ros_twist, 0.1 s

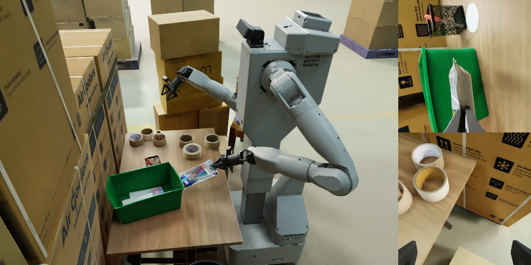R 526 -485 221, 70 31 -65, 41 -91 0, 79. L 296 156 139, 89 -21 -40, -39 10 -92, 4. Camera 502 1334 1161, -9 -82 -56, -99 11 0

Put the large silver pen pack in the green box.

right_twist: {linear: {x: 0.000, y: 0.000, z: 0.000}, angular: {x: 0.00, y: 0.00, z: 0.00}}
right_gripper: {position: 0.080}
left_twist: {linear: {x: -0.018, y: 0.000, z: 0.089}, angular: {x: 0.04, y: 0.16, z: 0.07}}
left_gripper: {position: 0.000}
